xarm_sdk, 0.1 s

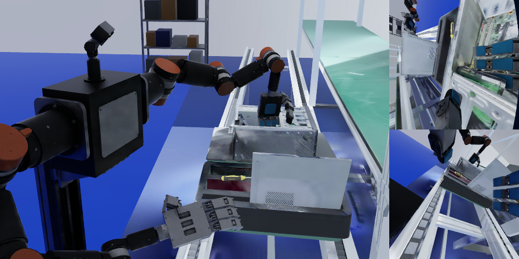R 483 -95 223, -32 72 -62, -95 -25 20, 123, tips -101 -39 148, -152 -185 136, -123 -203 134, -94 -219 133. L 561 724 255, 50 -77 -39, -61 0 -79, 54, tips -102 61 138, -109 130 141, -80 144 139, -50 153 133. Base. Head 26 43. Camera 960 -1178 935, -38 86 -34, 91 41 0
right.set_servo_cartesian([482.6, -94.6, 223.4, 161.8, 49.3, -89.4])
right.set_gripper_position(736)
right.move_thumb(-100.7, -39.0, 148.3)
right.move_index(-152.2, -185.2, 136.5)
right.move_middle(-123.4, -203.1, 134.0)
right.move_ring(-93.5, -219.1, 132.5)
left.set_servo_cartesian([561.4, 723.6, 254.6, -116.3, -28.1, -133.6])
left.set_gripper_position(318)
left.move_thumb(-101.8, 61.1, 138.0)
left.move_index(-108.6, 130.3, 141.0)
left.move_middle(-80.4, 144.3, 138.8)
left.move_ring(-49.7, 153.2, 132.7)
base.move(0.0, 0.0, 0.0)
head.move(25.8, 42.9)

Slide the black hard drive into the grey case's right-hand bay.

right.set_servo_cartesian([482.6, -94.5, 223.4, 161.7, 49.4, -89.4])
right.set_gripper_position(750)
right.move_thumb(-100.6, -39.6, 148.2)
right.move_index(-151.7, -184.7, 136.7)
right.move_middle(-122.8, -202.3, 134.3)
right.move_ring(-93.3, -218.7, 132.7)
left.set_servo_cartesian([562.8, 724.6, 255.0, -116.3, -28.1, -133.6])
left.set_gripper_position(315)
left.move_thumb(-101.6, 61.0, 138.0)
left.move_index(-108.7, 130.4, 141.1)
left.move_middle(-80.6, 144.8, 138.9)
left.move_ring(-49.8, 153.3, 132.7)
head.move(25.7, 42.8)
